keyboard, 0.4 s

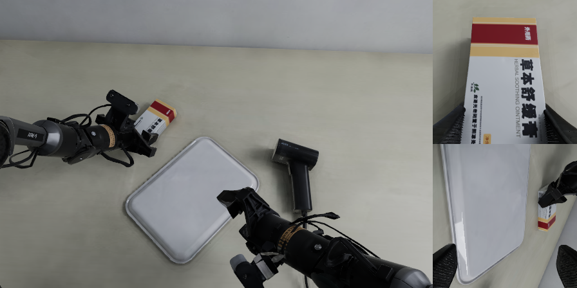R 36 583 189, -56 63 54, -45 -78 43, 86. L -177 685 430, 40 71 57, 82 0 -57, 56. Camera 704, 0 87 50, 100 0 0

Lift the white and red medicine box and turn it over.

L> x8
